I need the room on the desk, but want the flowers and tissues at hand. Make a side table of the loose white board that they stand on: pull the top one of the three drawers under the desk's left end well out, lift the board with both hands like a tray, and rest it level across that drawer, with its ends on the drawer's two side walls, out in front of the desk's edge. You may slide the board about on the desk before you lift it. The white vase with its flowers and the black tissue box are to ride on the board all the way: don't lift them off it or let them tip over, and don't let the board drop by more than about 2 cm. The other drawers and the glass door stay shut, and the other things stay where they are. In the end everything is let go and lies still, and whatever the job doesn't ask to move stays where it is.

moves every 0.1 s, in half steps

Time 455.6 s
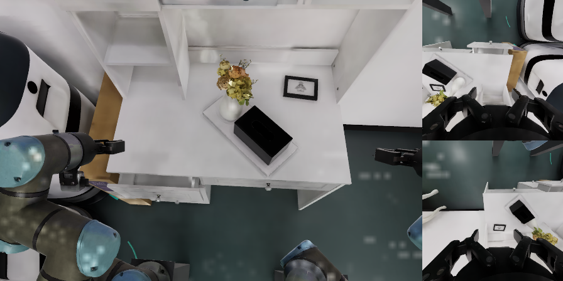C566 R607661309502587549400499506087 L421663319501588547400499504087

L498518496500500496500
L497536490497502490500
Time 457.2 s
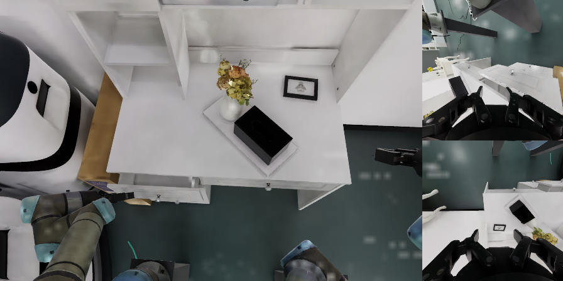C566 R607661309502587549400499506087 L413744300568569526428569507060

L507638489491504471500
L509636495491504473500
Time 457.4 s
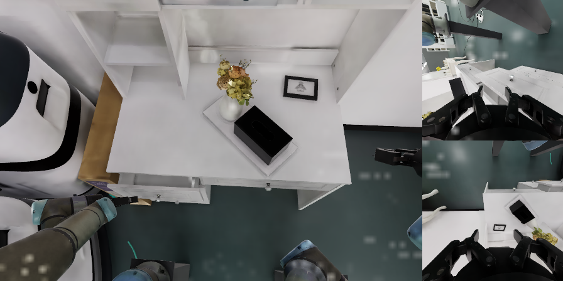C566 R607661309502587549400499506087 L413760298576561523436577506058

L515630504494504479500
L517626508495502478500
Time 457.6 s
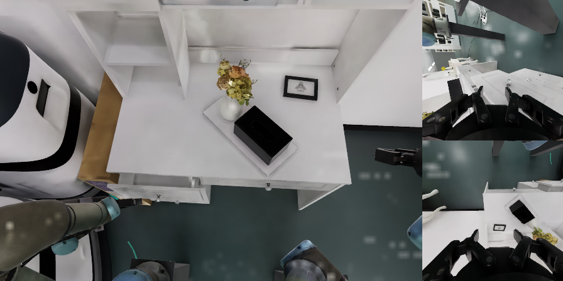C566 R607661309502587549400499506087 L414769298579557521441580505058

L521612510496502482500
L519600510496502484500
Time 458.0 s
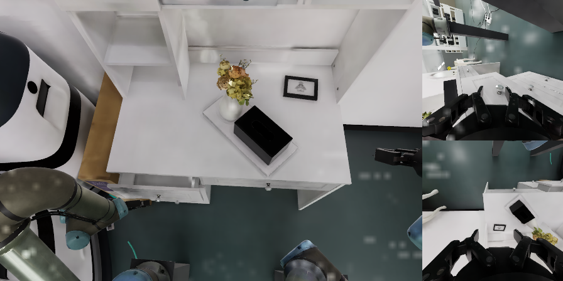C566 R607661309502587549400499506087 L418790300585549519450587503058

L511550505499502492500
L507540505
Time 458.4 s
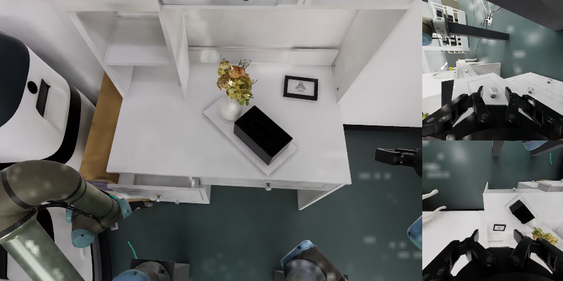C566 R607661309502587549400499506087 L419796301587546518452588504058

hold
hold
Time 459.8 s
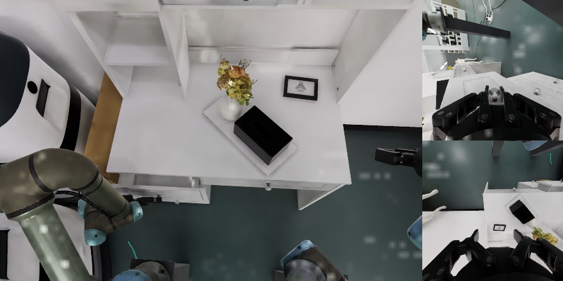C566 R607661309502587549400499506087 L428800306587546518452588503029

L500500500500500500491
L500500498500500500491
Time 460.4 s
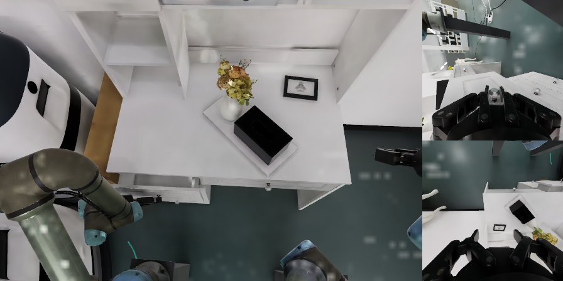C566 R607661309502587549400499506087 L428800305587546518452588503029

L499500472
L498500464
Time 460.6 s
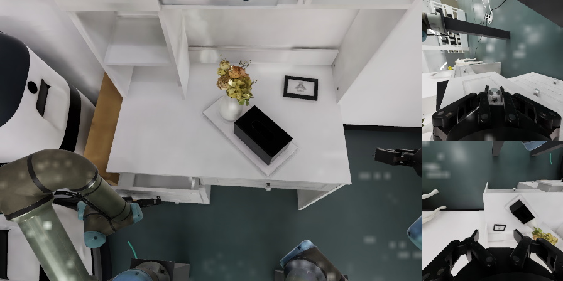C566 R607661309502587549400499506087 L428800303587546518452588503029

L498500448
L497500442
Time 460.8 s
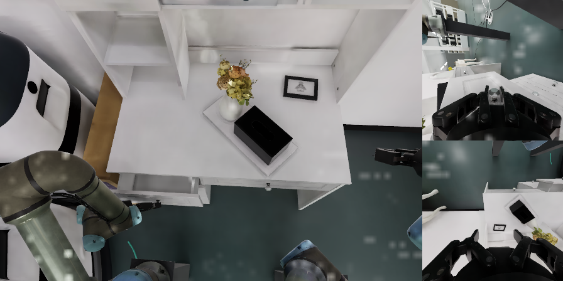C566 R607661309502587549400499506087 L427800300587546518452588503029

L496500430
L497500422
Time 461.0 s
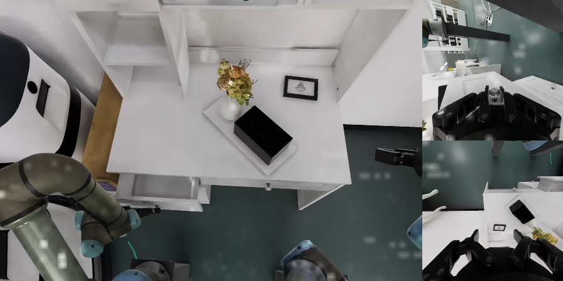C566 R607661309502587549400499506087 L427800294587546518452588503029

L496500416
L496500416
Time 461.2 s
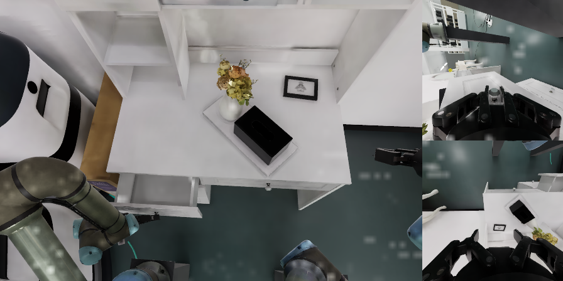C566 R607661309502587549400499506087 L426800285587546518452588503029

L496500416
L496500416
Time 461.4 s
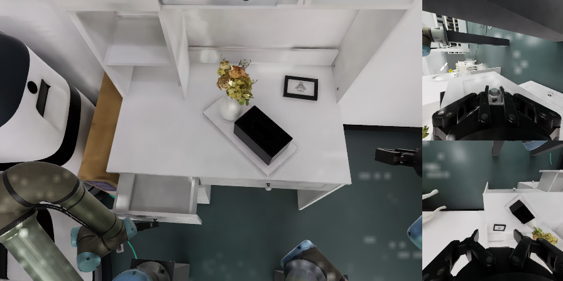C566 R607661309502587549400499506087 L426800279587546518452588503029

L497500426
L499500436
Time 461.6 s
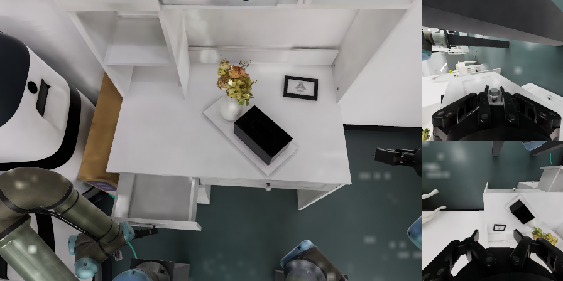C566 R607661309502587549400499506087 L426800272587546518452588504029

L499500454
L500500462
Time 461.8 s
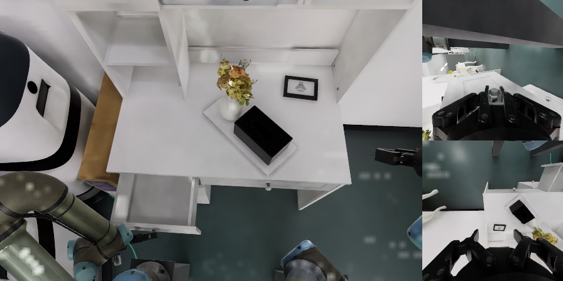C566 R607661309502587549400499506087 L425800267587546518452588504029

L502500480
L501500488
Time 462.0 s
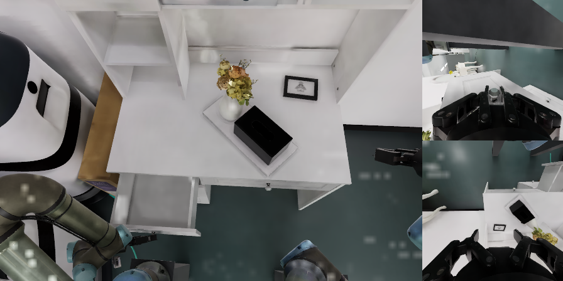C566 R607661309502587549400499506087 L425800266587546519452588504029

L502500496
L502500496
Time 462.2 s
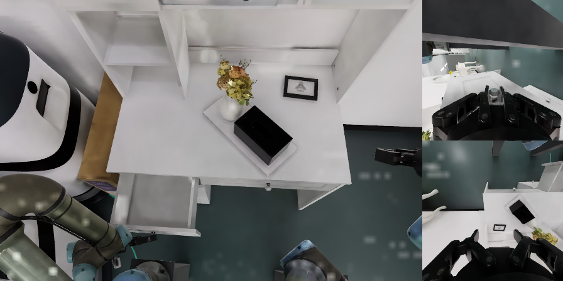C566 R607661309502587549400499506087 L425800266587546518452588503029

hold
hold
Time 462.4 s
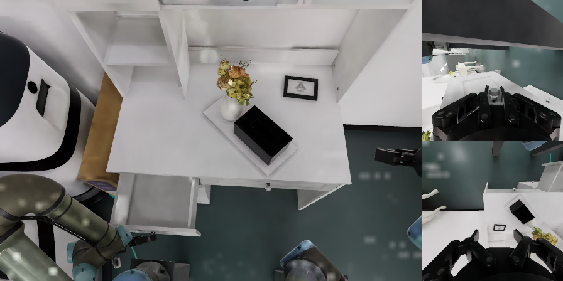C566 R607661309502587549400499506087 L425800266587546518452588503029

L502500498498500498517
L502500498498500498517
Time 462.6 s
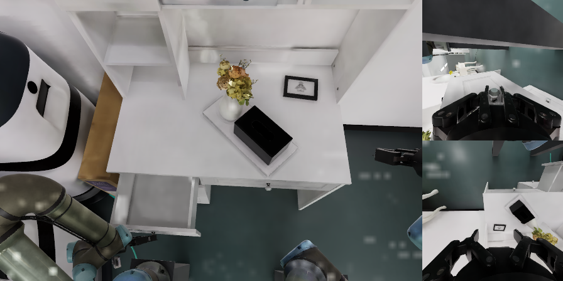C566 R607661309502587549400499506087 L425800265587546518453588503034

L500498498498500500527
L494498499500500502517
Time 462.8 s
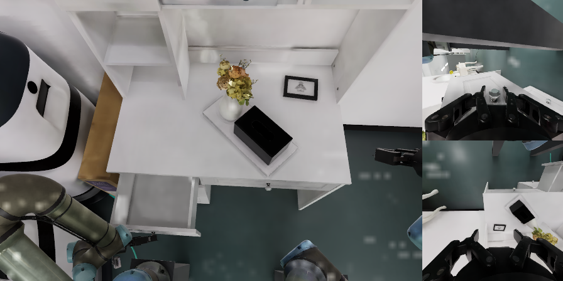C566 R607661309502587549400499506087 L425800265587546518453588503051

R496508500500506502500 L481488494500500500510
R494516501498512504500 L470480487
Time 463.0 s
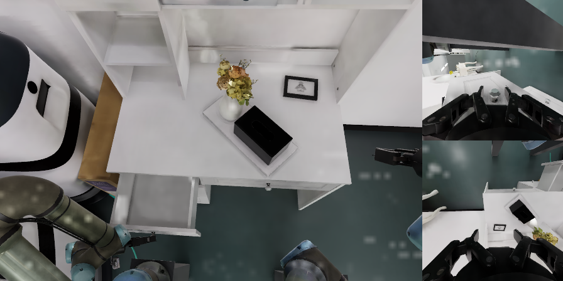C566 R607661309503587549400499507087 L425800265587546518453588502056

R488530503497524506500 L448454486500500502500
R484536504497530508500 L436434483501500506500
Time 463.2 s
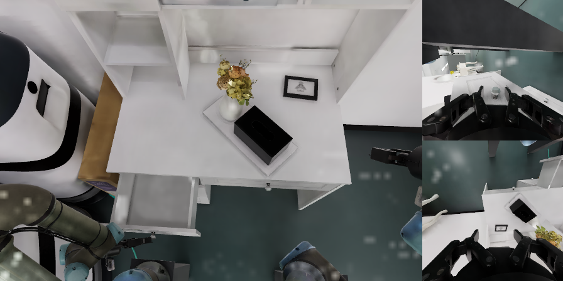C566 R606663309504588548401497513087 L421797263587546518453588502056

R479550506495540513500 L437398495499498512500
R477558507496544515500 L450376504498496514500
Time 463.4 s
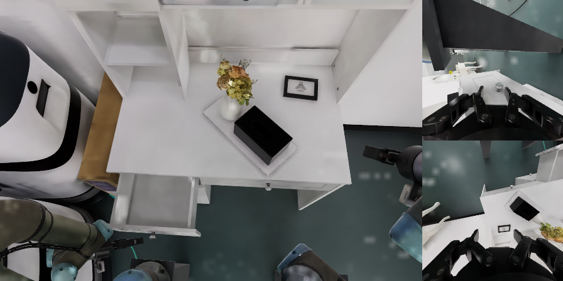C566 R604668310507589546404493528087 L413786263585550518449586502056

R475564507494550515500 L461358513496496519500
R475566507494550515500 L461356515496496519500
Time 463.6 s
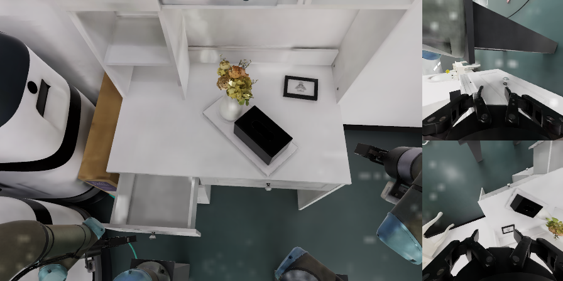C566 R601674310510590543410489543087 L410773264582555519444583500056

R475564507494550515500 L478366539495496525500
R473564507494550517500 L491374565493494529500
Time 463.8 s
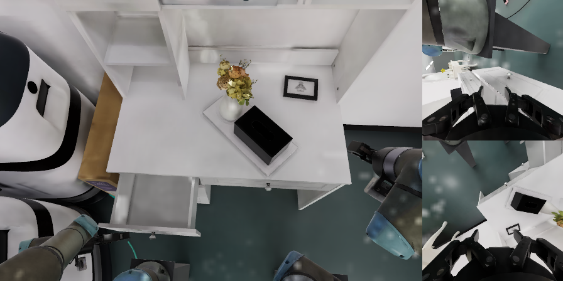C566 R600679311512591540417487554087 L408763266578559519440580498056

R473564507494550517500 L524410604492494533491
R473564507494552517500 L545438626492492535491
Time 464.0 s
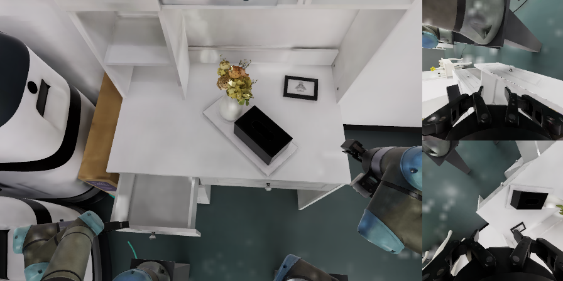C566 R596686311513593536430483570087 L410752277569570519430571494052

R475564507496550515500 L563462642492492537486
R475564507496550515500 L563464644492492537494
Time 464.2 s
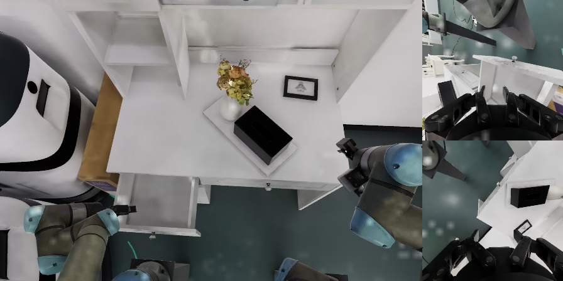C566 R595690312514593533440482578087 L414749287562576519424564492047

R473564507494550515500 L563470644492492533489
R473564507494550515500 L563474644491490529494
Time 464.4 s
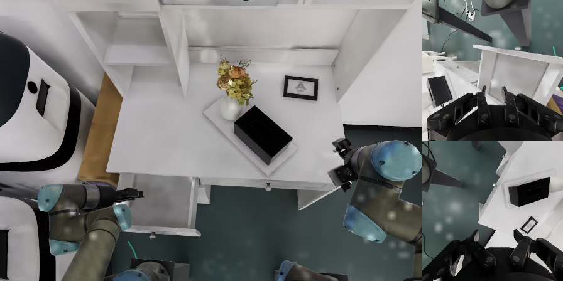C566 R592697313514595528458480588087 L421746303551584518416553487039

R473564507494550515500 L565480644493488523489
R474566505496550515500 L565486644494486519494
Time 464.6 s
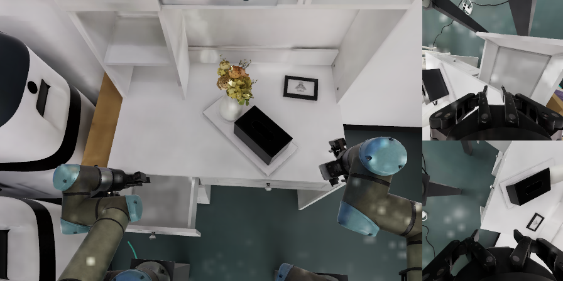C566 R589703313514596524473480594087 L427744316544588518413547483033

R472564505494552517500 L565496642495486513490
R472564505494552517500 L564500640495484509495
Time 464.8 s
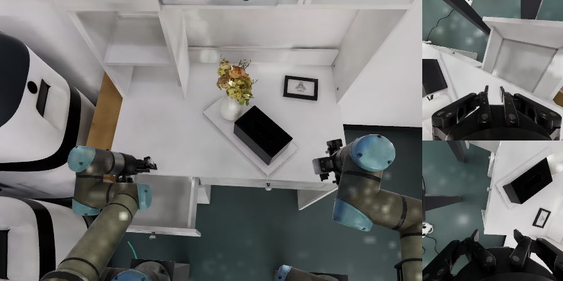C566 R587707314513597521486481597087 L431744326540590518412544479030

R473564507494550515500 L566508637496482502490
R473566507494550515500 L568512637498480498494
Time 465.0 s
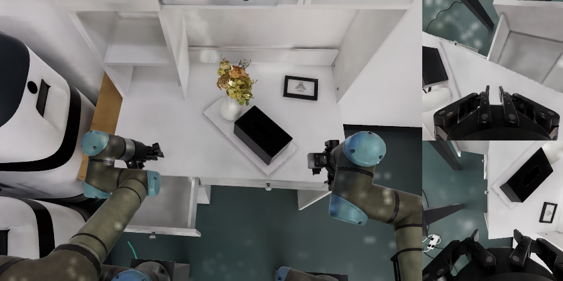C566 R584714314511598516507483598087 L439745342538590520414542472023

R471568507494550515500 L568522635499480492491
R471570509494550517500 L566524633499480490495
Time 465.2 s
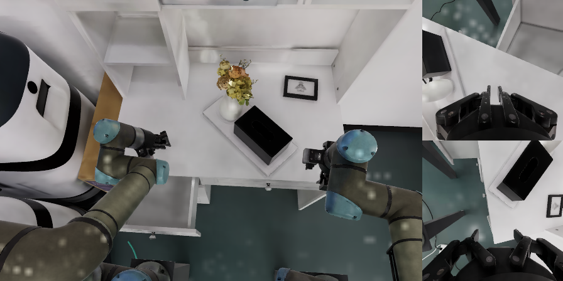C566 R582720315508599513523485596087 L445746354539590522417544467018

R471574509496550515500 L565528631499478488491
R473576511496550515500 L567528631498478486495
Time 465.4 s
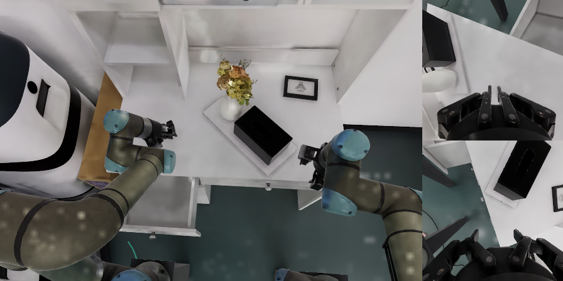C566 R579727316506599510539488591087 L451749366540588524421547461014

R473582511496550515500 L567530631500478486491
R476588515494548517500 L567528631500478486500
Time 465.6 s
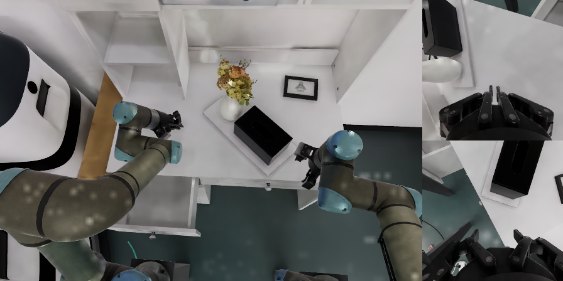C566 R578732317503600509550491586087 L455751375542587527425550457011

R480584514495542513500 L562526618501480488492
R483574514495534511500 L555524606499482488500
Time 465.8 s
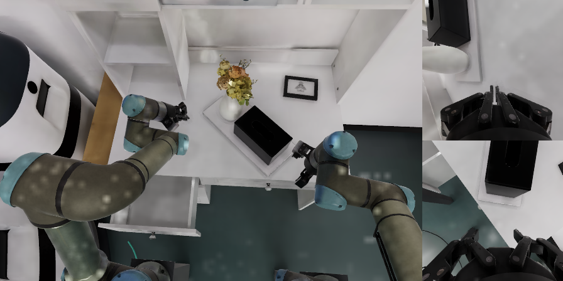C566 R575742319499600507564495577087 L462754389544584530431554451005

R489560509497526508500 L544520586499486490494
R489552509497522508500 L539516576499488492500
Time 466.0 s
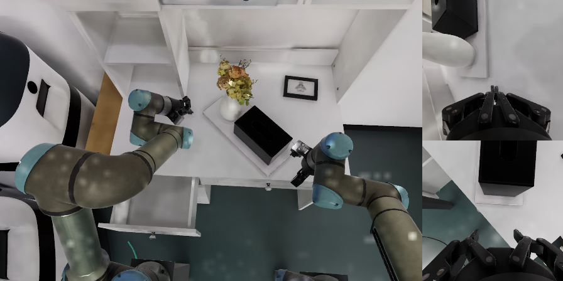C566 R574746320497600506569497573087 L466755395545583532434555448003

R493538507498516504500 L529512555501490494500
R494530505498512502500 L521510544502492496500
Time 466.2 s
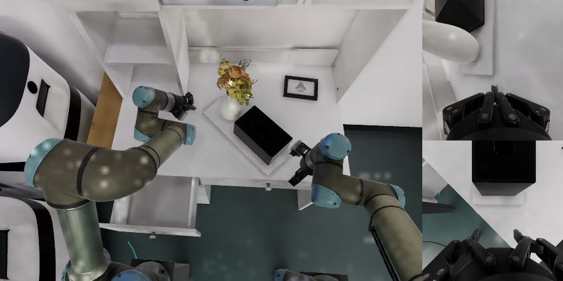C566 R573750321496600506574499568087 L469756401546582534438557446001

R496514500 L510506521
R498508500 L505502509
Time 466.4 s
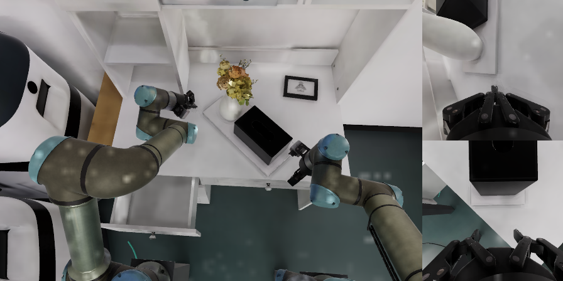C566 R573752321496600505575500567087 L470757403546582535439557446001

hold
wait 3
R495512507 L514506513
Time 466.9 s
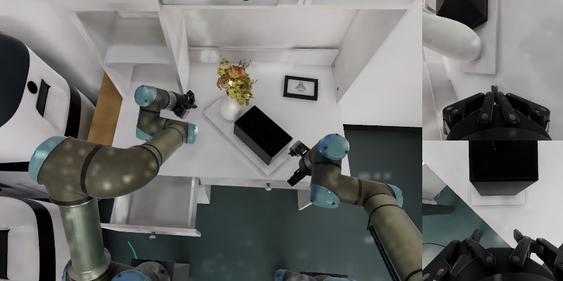C566 R573752321496600505575500567087 L470757403546582535439557446001

R491524513 L527512525
R483546524 L550522547
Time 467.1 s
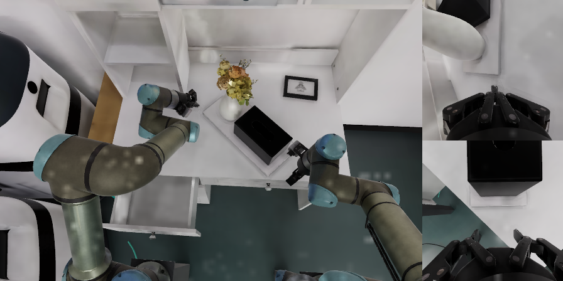C566 R572754322496600505575500567087 L472758405546582535439557446001

R477558531 L563526557
R474562535 L570526552
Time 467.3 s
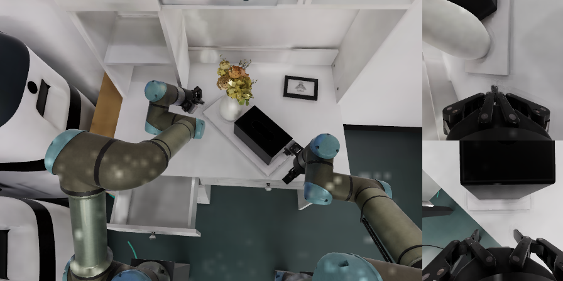C566 R570760325496600505575500567087 L479760412546582535439557446001

R474556535 L565522539
R474536535 L554516514
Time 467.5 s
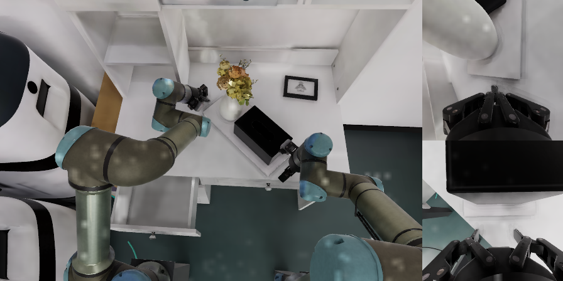C566 R567765328496600505575500567087 L485762414546582535439557446001

R472522535 L546510501
R477506529 L531506488
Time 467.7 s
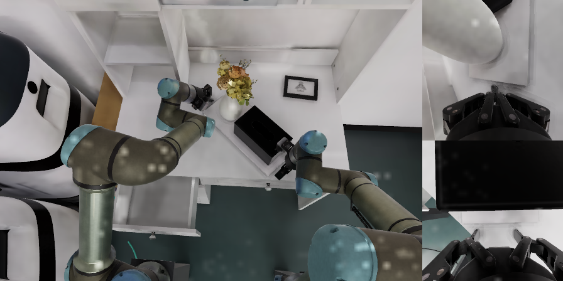C566 R565767331496600505575500567087 L489763414546582535439557446001

R482502522 L520504486
R489498513 L510504485
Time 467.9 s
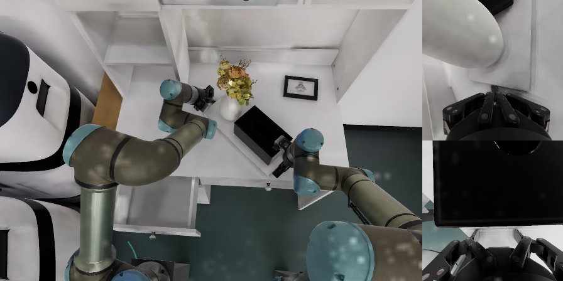C566 R563767333496600505575500567087 L490764413546582534439557445001

R491500511 L509500487
R493500509 L507498491
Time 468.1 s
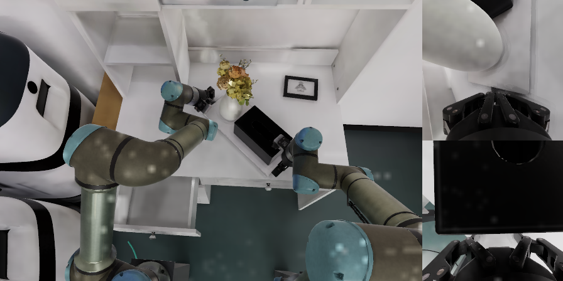C566 R563767334496600505575500567087 L491764412546582535439557445001

R495500507 L505498493
R497498506 L506498495
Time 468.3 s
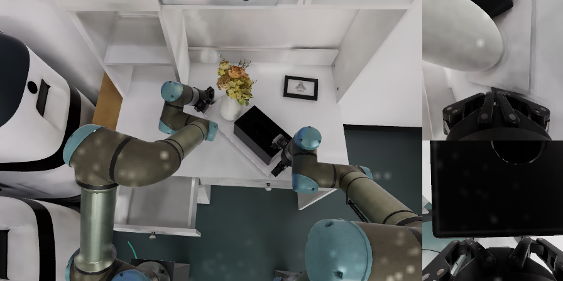C566 R562767334496600505575500567088 L491764412545582535439557445001

R497498506 L507498495
R497498506 L507498495
R497498506 L507498495
R497498506 L507498495
R497498506 L507498495
R497496506 L507498495
R497496506 L507498495
R498496504502498502500 L501498492
R498496504 L496498486498498498499
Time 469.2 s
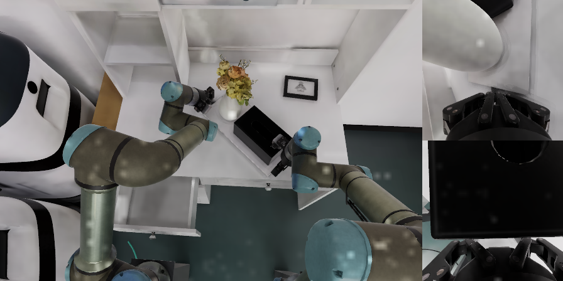C566 R562767334496600504574500567088 L490764412545582535439557445001

R498496502502492502500 L485498478498494498499
R498496502502490500500 L480498470500492498499
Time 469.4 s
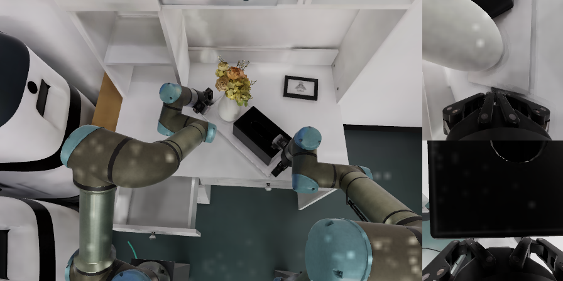C566 R562767333496600504573500569088 L488764410545582536441557443001

R496496500502486502500 L471498461500490500499
R496496500502486502500 L467498456500488500499
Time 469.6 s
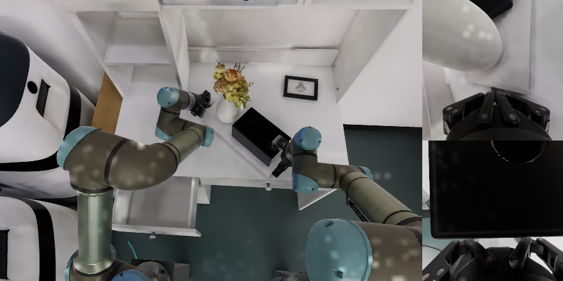C566 R562767333495600504570500572088 L485764407543582538442557441001

R494496499500484502500 L459498444498484500499
R496494498500482500500 L456498437500482498499
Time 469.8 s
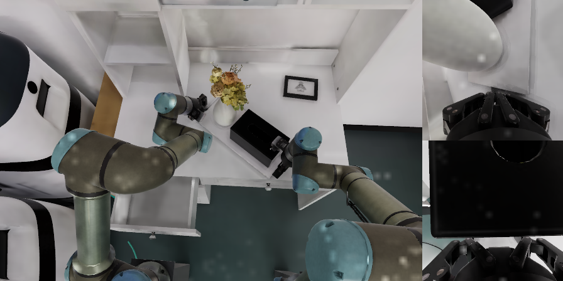C566 R562767333495600504566501575088 L481764402541582540446557438001

R496494496500480500500 L456498431500480498499
R496494496502478500500 L458498428500480498499
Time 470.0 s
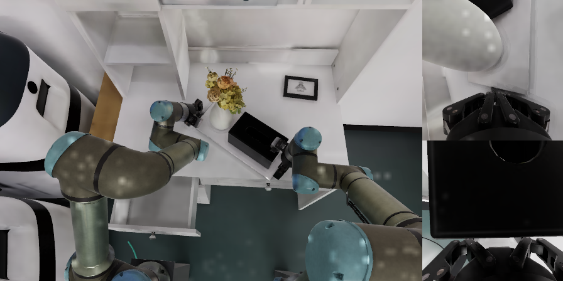C566 R562767332495600503561501579088 L477764396538582543450557435001

R495496494502478502500 L459498426500480500499
R495496493502480502500 L461498424500482500499
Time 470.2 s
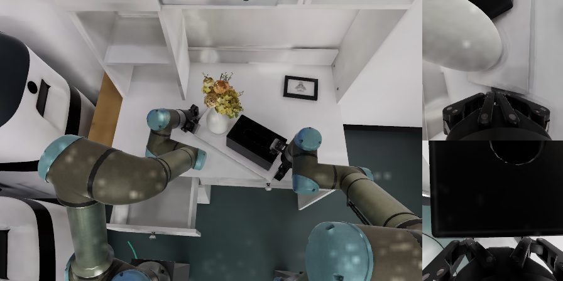C566 R562767331494600503556500583088 L472764389535582545455557432001

R495496493502480502500 L465498424500482500499
R495496493502480500500 L467498423500480498499
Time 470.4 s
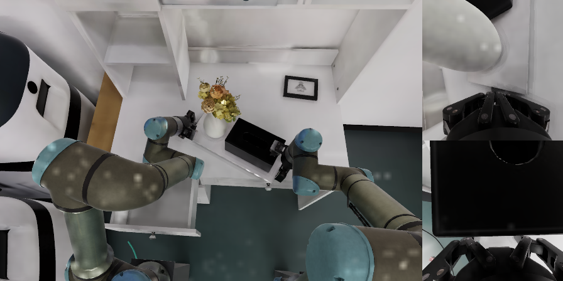C566 R561767330494600503550500586088 L469764382532582547459557429001

R495498493502480500500 L469498421500480498499
R495498493500480500500 L470498419500480498499
